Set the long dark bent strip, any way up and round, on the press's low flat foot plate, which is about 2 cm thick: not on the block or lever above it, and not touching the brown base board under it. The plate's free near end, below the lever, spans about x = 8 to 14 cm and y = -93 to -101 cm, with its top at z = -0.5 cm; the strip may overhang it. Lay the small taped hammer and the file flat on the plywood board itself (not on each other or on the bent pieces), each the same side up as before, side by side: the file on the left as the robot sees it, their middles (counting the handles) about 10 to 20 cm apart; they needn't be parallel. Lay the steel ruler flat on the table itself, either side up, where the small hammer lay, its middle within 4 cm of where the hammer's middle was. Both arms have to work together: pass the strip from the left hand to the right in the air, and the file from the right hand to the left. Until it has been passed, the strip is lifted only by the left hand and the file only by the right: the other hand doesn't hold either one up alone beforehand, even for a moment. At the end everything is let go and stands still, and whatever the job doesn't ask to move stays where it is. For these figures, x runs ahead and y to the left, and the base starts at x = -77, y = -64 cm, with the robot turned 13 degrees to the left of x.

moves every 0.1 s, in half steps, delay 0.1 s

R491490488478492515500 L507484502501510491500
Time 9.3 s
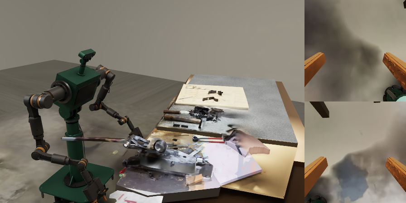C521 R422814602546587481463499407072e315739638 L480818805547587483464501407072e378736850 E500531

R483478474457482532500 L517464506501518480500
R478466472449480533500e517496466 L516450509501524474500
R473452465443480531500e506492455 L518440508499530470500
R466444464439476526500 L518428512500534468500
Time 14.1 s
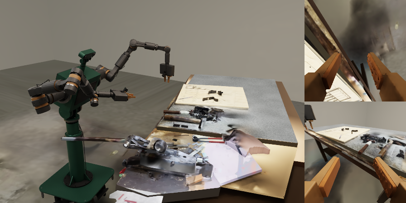C521 R472660700591518537537501407040e396601611 L538672833500600499428500570032e463590850 E500531

hold
B502504495
B505508491
B507513487
B509516485
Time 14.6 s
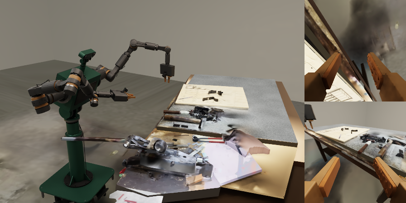C521 R472660699592518536537501407040e396602611 L539673831500600500429500571032e465590850 E500531

B510517485
B510517485
B510517485
B510517485
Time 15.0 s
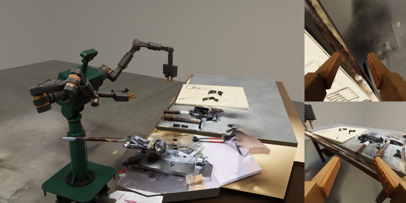C521 R474660698593518533534501406040e395602612 L545673828500600500431500573032e471590849 E500531

B510517485
B511517485
B511517484
B511517484
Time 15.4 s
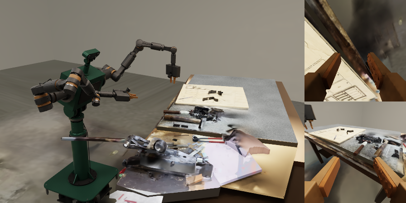C521 R476660697594518531531501405040e395602614 L552673825500600500434500575032e478590848 E500531

B510517484
B510517484
B510517485
B510517485
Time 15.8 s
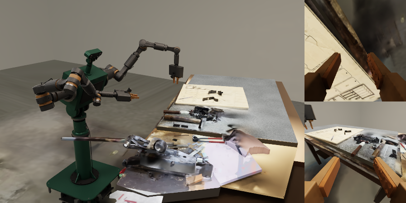C521 R479660696594518528528501404040e395602615 L558673822500600500436500577032e485590847 E500531

B510517485
B510517485
B510517484
B510517484
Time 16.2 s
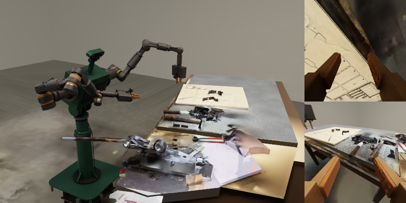C521 R481660695595518525525501403040e395602616 L564673818500600500438500579032e492590845 E500531

B510517484
B510517485
B510517485
B510517485
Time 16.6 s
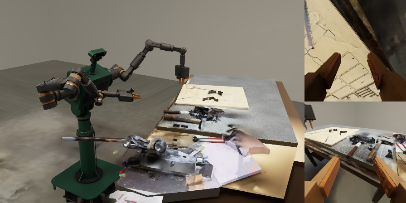C521 R484660694596518522522501403040e395602618 L570673814500600500441500581032e499590844 E500531

B510517485
B510517484
B510517484
B510517484
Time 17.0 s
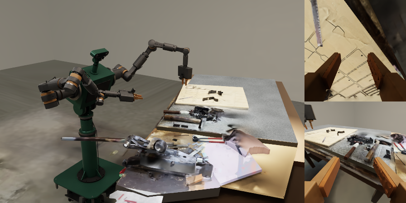C521 R486660693597518519519501402040e395602619 L576673810499600500443500582032e506590842 E500531

B510517484
B510517485
B510517485
B510517485
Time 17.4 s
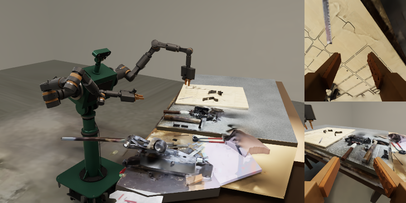C521 R488660691597518516516501401040e395602621 L582673806499600500446500584032e513590840 E500531

B510517485
B510517484
B510517484
B510517484
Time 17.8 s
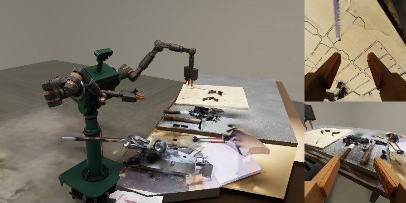C521 R491660690597518513513501401040e396602622 L587673802499600500448500586032e520590838 E500531

B510517484
B510517485
B510517485
B510518485
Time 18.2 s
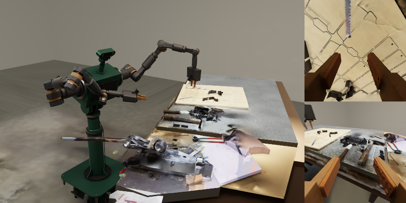C521 R493660688598518510510501401040e396602623 L593673797499600500451500587032e526590835 E500531

B510518485
B510518484
B510517484
B510517484
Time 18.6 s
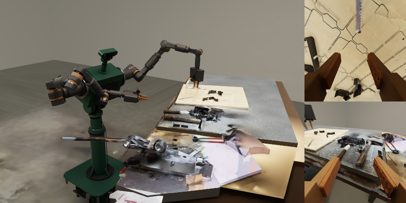C521 R495660687598518507507501400040e396602625 L599673793499600500453500589032e533590833 E500531

B510517485
B510517485
B510517485
B510517485
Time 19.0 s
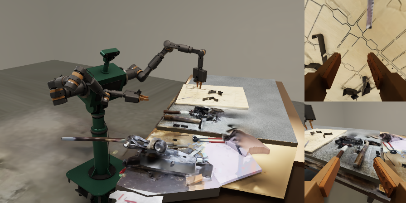C521 R497660685598518504504501400040e397602626 L604673788499600500456500590032e539590830 E500531

B510517484
B510517484
B510517484
B510517485
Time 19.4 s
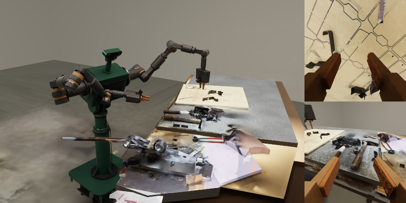C521 R499660683598518501501501400040e397602628 L609673783499600500459500591032e546590826 E500531

B510517485
B510518485
B510518485
B507513489
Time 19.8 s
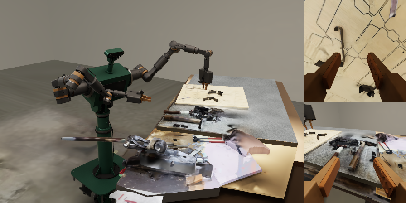C521 R501660681598518498498501400040e397602629 L614673778499600500462500592032e552590823 E500531

B504509493
B502505496
hold
hold
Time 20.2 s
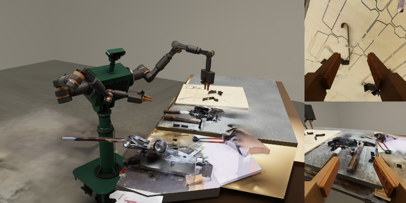C521 R503660681598518497497501400040e398602630 L617673775499600500463500593032e556590822 E500531

hold
hold
L506510497
L511520497
L517538497
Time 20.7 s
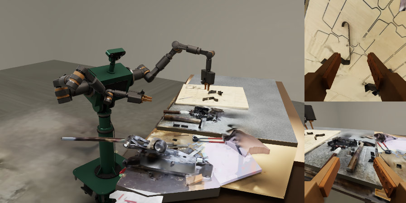C521 R503660681598518497497501400040e398602630 L618674775500600500463500593032e557591821 E500531

L524554496
L524564496
L520568497499500501500
L510558499499500501468
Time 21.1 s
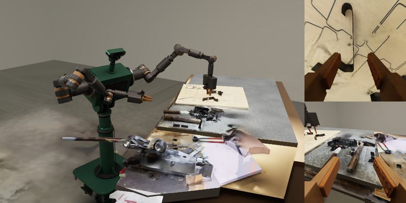C521 R503660681598518497497501400040e398602630 L622685774500600500463500593032e561596818 E500531

L503546500500500500468
L500528500500500500477
L499514501501500501489
L500506500
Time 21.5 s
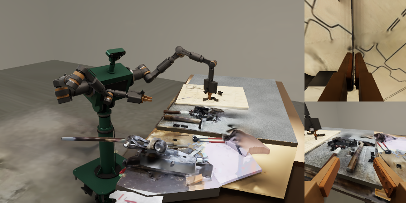C521 R503660681598518497497501400040e398602630 L624693773500600499463501593002e563600818 E500531

hold
L499494501
L499484501
L493466493
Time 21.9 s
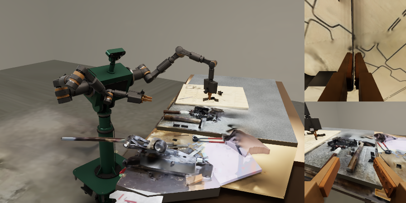C521 R503660681598518497497501400040e398602630 L624693773500600499463500593002e563599818 E500531

L484452487
L470440479499502499499
L459434470
L459444470500504500499
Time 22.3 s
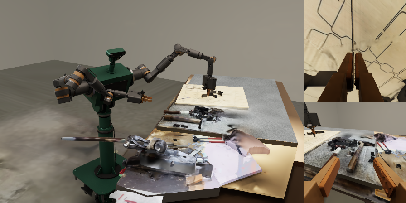C521 R503660681598518497497501400040e398602630 L619682771500600499463500593002e559594818 E500531

L463454472
L476472482
L487484490
L496494496
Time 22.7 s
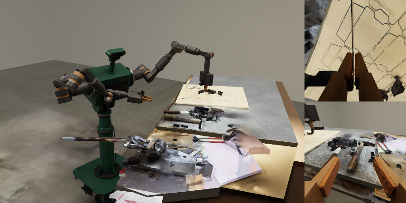C521 R503660681598518497497501400040e398602630 L612674765500600499465500594002e554589816 E500531

hold
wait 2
L486500492500502500499
R501502501 L473500482
R504504516500498500500 L450498465500506500499
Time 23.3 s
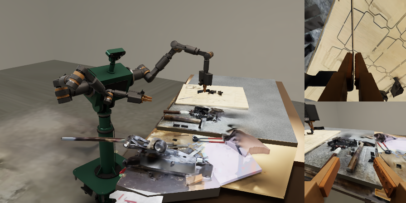C521 R503660681598518497497501400040e398602630 L610673764500600500466500594002e553588816 E500531

R506506528500496500500 L432496452500508500499
R512510548500492500500 L412496438500508500499
R516512564500490500500 L398496430500510500499
R516516575500490500500 L395494430500512500499
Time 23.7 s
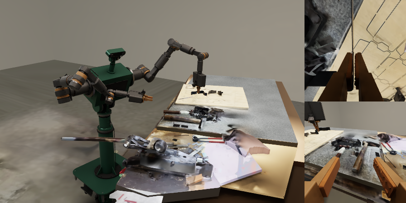C521 R504661688598518500500500400040e402603633 L593673752499600499471501596002e547583812 E500531

R519516581500488500500 L395496430500510500499
R516514569501490501500 L396496428501510499499
R513510555501492501500 L396496428501510499499
R509508537 L395496430500510500499
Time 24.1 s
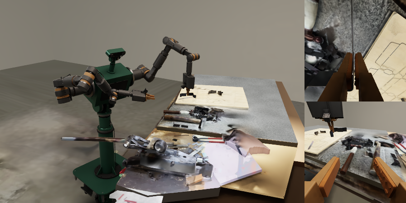C521 R508664703598518508508501400040e411605640 L570672737499600499478501598002e537578804 E500531

R504504521 L395498430500512500499
R501502510 L396498428501512499499
Re501508493 L399498431501510499499
Re501508493 L416500442500508500499
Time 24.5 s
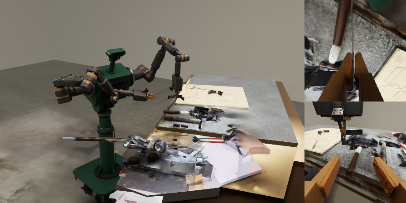C521 R509665707598518510509501400040e413606642 L547670721500600499486501599002e526576793 E500531

L433500454500506500499
L457500472
L477500486501504499499
L491500494
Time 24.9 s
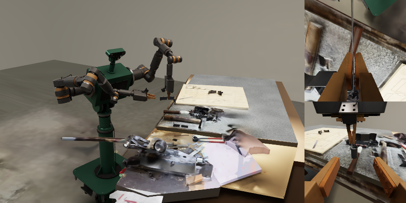C521 R509665707598518510510501400040e413607642 L534670712499600499490501599002e519577786 E500531

hold
hold
hold
R510504501
R517504503
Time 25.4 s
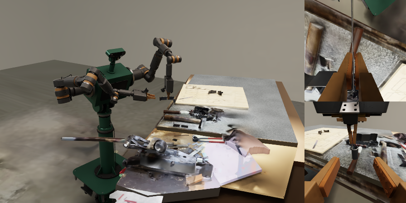C521 R509665707598518509509501400040e414607642 L534670712500600500490500600002e519577786 E500531

R530506501
R542510505499498499500
R545510505
R545510505
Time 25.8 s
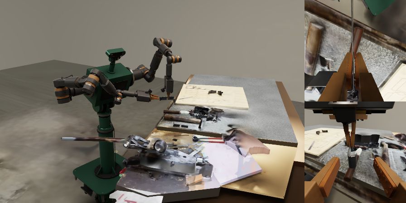C521 R516666707598518509510500400040e416610643 L534670712500600500490500600002e519577786 E500531

R535506504500502500460
R523504503500500500460
R511502503500498500469
R504502499500500500480
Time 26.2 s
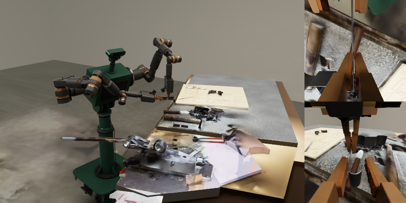C521 R523667709598517510510500401017e419612645 L534670712500600499490501600002e519577786 E500531

R500502500500500500485
R500502500500500500485
R500500500500500500485
hold
L500500500501500501525
L500500500501500501525
L501502499500498500517
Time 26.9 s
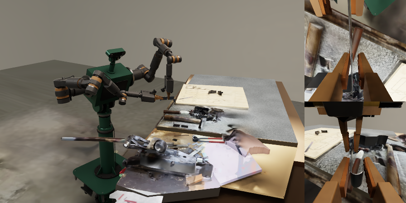C521 R523667709598517510510500401015e419613645 L534670712500600500491500600014e519577785 E500531

L501500499500498500505
hold
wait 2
L500498500
L500496500
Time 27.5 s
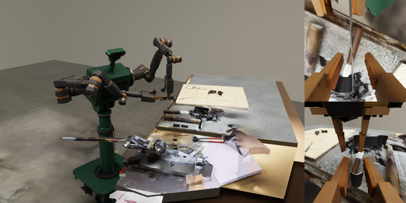C521 R523667709598517510510500401015e419613645 L534670712500600500490500600026e519577785 E500531

R500502497 L500480500
L500464500
R491502477500506500490 L504456496
R483506458500512500490 L506454494
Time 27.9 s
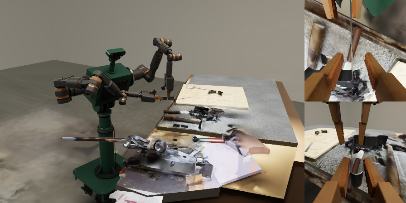C521 R523668708598517510510500400015e419613645 L534665712499600501490499599026e518577786 E500531

R470510431499518499490 L510464493
R459514408497522500490 L513476490
R451518393497524500490 L517490491500502500500
R449516384499528499490 L523498491500504500500
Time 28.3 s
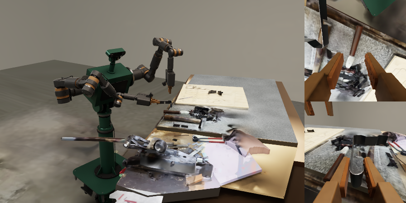C521 R516670692598517495495499400015e415612640 L536658710499600500490500600026e518577786 E500531

R449518381499530499490 L531510494500508500521
R449518381497528497490e469518452 L540520497500510500521
R446520381497528500490e464522451 L549530498499514501512
R446520381499528501490 L557540503499518501500
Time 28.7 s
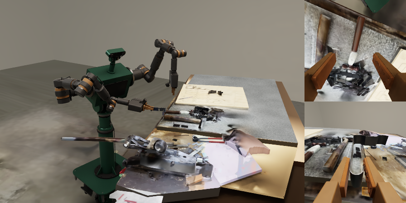C521 R504673666595514473473498404015e408614631 L543660709499600500498500600046e523580784 E500531

R443520384499526499490 L558544504501518501500
R440522387499524499490 L558542504501518501500
R434528390499522499490 L551538503500516500500
R430530394499520499490 L544534504500514500500
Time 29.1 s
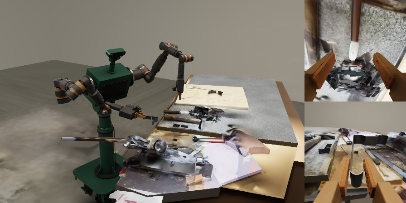C521 R492677641588513455455496411015e400617622 L556669710499600500512500599047e532586783 E500531

R426532396499518501490 L531522503501510501500
R425534397499518501490 L518514501501506501500
R429530401499518499490e436530456 L508508500
R433530408499516499490e436530459
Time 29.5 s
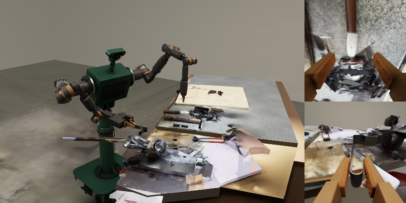C521 R476683619581512443443495418015e388620614 L562673710499600500519500598047e536590782 E500531

R446526429500512500490
R462516451500508500490
R479508470
R491504489
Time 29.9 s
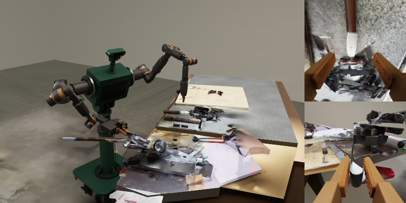C521 R466688605577511437437495423015e379624608 L562674710499600500519500598047e536590782 E500531

R497502497
hold
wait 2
R501502490501502499490 L499512499
R503504480 L497522497
